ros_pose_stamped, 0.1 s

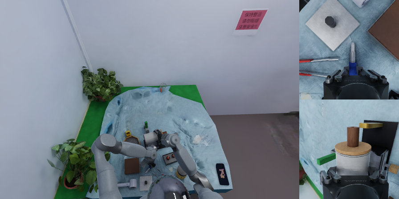R 573 -3 159, 53 37 -76, -75 -22 -63, 82. L 364 48 15, 0 -1 -100, 71 71 -1, 20. Camera -54 47 1345, 67 -1 -75, -5 -100 -2
right_pose: {position: {x: 0.5730, y: -0.0033, z: 0.1594}, orientation: {x: -0.771, y: 0.536, z: -0.119, w: 0.324}}
right_gripper: {position: 0.0818}
left_pose: {position: {x: 0.3639, y: 0.0476, z: 0.0154}, orientation: {x: 0.383, y: 0.924, z: -0.003, w: 0.000}}
left_gripper: {position: 0.0198}

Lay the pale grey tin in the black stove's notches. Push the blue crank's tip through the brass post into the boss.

right_pose: {position: {x: 0.5803, y: 0.0083, z: 0.1333}, orientation: {x: -0.757, y: 0.562, z: -0.098, w: 0.320}}
right_gripper: {position: 0.0402}
left_pose: {position: {x: 0.3648, y: 0.0496, z: 0.0154}, orientation: {x: 0.382, y: 0.924, z: -0.001, w: 0.001}}
left_gripper: {position: 0.0000}
